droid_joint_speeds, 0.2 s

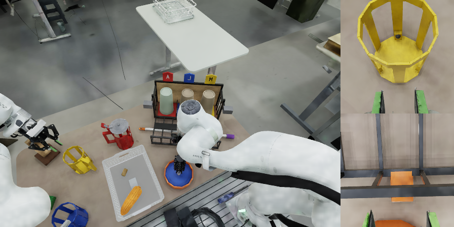R joints -12 -25 41 -147 15 130 50, 377 -213 97, 9 -5 -99, -52 -85 0, 48. L joints -3 44 12 -56 -30 67 145, 619 341 141, -48 -40 -78, -65 76 1, 31. Camera 21 49 943, 53 -27 -80, -45 -89 0

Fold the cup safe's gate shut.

[-0.01, -0.01, 0.01, 0.01, -0.02, 0.01, 0.02, 0.42, 0.00, 0.00, 0.00, 0.00, 0.00, 0.00, 0.00, 0.63]
